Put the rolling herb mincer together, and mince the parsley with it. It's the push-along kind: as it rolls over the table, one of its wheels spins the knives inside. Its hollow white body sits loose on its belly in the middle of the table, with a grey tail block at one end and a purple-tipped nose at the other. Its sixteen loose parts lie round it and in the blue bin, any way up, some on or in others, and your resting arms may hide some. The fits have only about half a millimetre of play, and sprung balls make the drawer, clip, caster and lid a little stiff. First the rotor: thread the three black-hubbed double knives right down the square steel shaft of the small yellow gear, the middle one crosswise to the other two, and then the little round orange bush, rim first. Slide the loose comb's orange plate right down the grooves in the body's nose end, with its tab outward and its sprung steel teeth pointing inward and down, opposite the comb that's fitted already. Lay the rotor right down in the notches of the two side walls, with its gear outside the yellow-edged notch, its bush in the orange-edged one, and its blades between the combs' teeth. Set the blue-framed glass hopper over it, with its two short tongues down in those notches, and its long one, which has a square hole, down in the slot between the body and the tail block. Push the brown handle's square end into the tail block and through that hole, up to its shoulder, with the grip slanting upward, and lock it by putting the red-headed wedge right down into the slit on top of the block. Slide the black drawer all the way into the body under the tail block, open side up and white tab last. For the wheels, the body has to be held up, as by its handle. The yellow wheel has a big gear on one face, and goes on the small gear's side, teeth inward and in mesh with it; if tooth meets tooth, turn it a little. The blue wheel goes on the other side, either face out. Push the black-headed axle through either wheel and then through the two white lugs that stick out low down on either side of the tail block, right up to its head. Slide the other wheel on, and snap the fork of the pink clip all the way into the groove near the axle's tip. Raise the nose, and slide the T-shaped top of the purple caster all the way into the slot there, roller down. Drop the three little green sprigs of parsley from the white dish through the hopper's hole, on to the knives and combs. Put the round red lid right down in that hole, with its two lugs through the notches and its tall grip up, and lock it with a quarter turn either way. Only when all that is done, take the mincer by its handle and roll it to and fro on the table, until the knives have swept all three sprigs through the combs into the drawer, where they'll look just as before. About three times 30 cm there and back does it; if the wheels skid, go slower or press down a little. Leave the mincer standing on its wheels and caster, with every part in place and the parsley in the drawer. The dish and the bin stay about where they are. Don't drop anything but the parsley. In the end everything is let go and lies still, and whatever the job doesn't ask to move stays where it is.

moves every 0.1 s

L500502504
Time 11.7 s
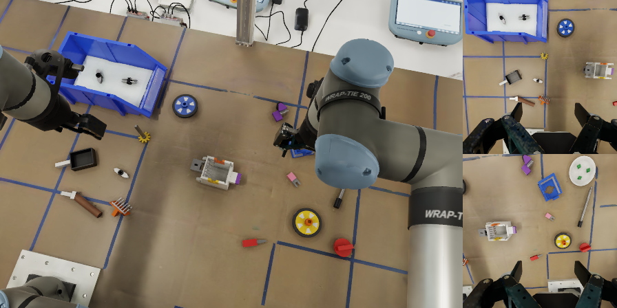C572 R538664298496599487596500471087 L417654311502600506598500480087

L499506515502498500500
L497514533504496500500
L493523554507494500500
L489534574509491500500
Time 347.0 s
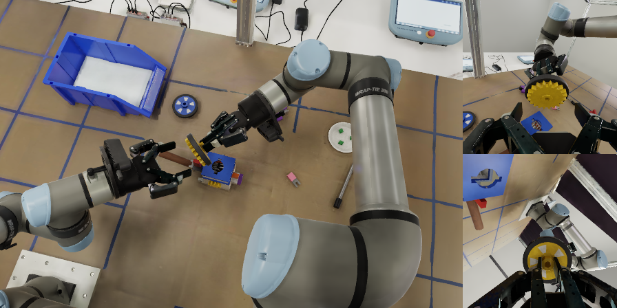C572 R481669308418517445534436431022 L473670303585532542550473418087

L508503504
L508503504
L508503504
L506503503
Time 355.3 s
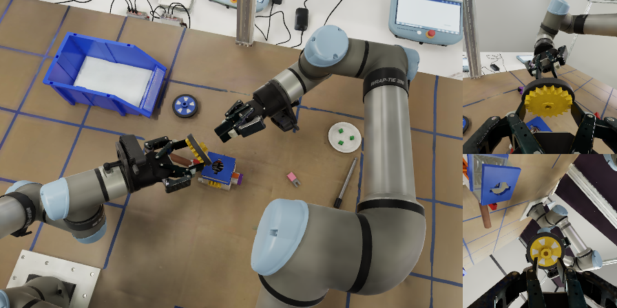C572 R491668315419517444534437430036 L479672306585532541550473418077

R517517496511497500500
R524524493516496500500
R531530491520495500500
R538537489524493499500
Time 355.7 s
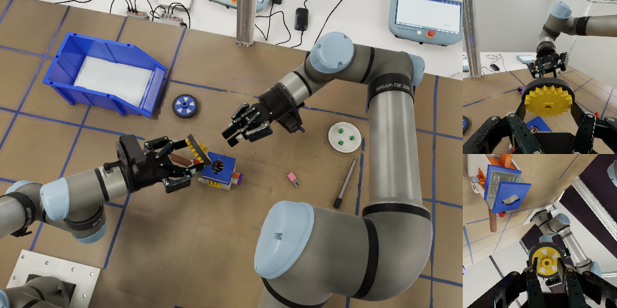C572 R496673313420524444537446424036 L479672306585532541550473418077

R544544487528492499500
R550550486531491498500
R556555485534489497500
R561559484536488495500
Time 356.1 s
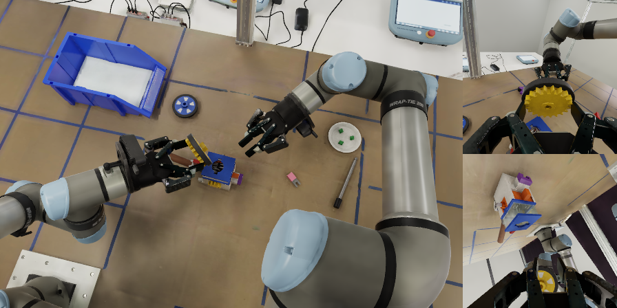C572 R508685310425538446542466416036 L479672306585532541550473418077

R565562483537486494500
R569563483538485492500
R573564482538484490500
R575563481538483488500
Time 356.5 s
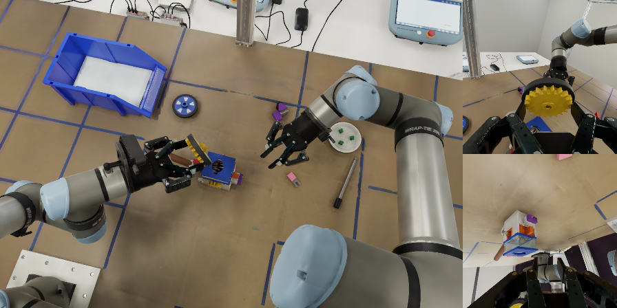C572 R524701307434558453551490415036 L479672306585532541550473418077

R577561481537482486500
R578558480536482484500
R578554479534482482500
R578549478532482481500
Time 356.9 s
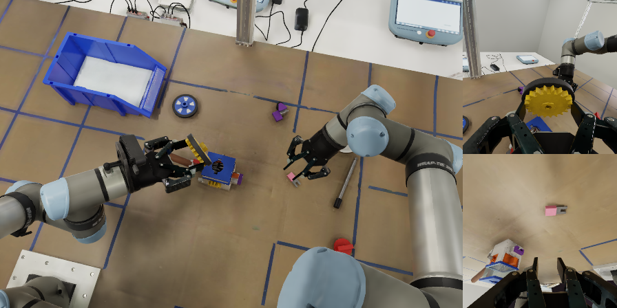C572 R543715302448578465564508423036 L479672306585532541550473418077

R576544476530482479500
R574538475527483478500
R570531474524484478500
R566525474521485478500
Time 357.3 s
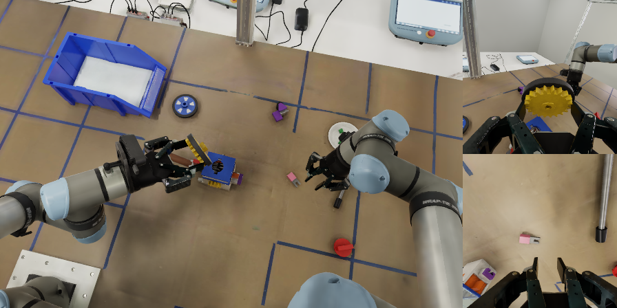C572 R561725297467592480576513436036 L479672306585532541550473418077

R561520474519486478500
R555515474516488479500
R548511475514489481500
R541507476511491483500
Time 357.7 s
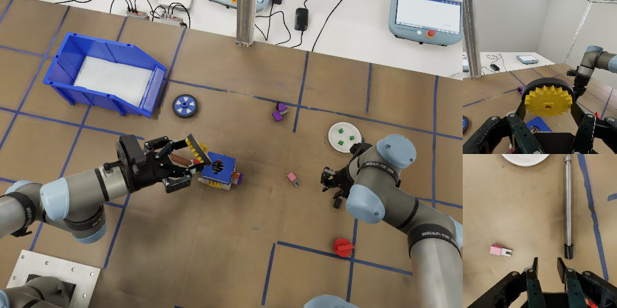C572 R575729291486599491584507446036 L479672306585532541550473418077

R534504479509493485500
R526502482506494488500
R519501487504496491500
R511500491503497494500
